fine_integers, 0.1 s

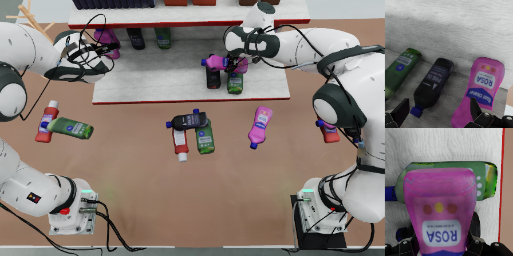R 587 -150 126, 2 25 -97, -100 10 0, 64. L 647 395 183, 72 -33 -61, 6 90 -42, 88. Camera -94 15 1044, 36 0 -93, 0 -100 0
58726,-15001,12631,-19756,21787,2577,6370,64741,39532,18350,-1479,22790,-5381,8809

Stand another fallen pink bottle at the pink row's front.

56720,-15855,18138,-21241,20794,1570,2369,62644,36303,19459,-1542,22558,-7670,8857
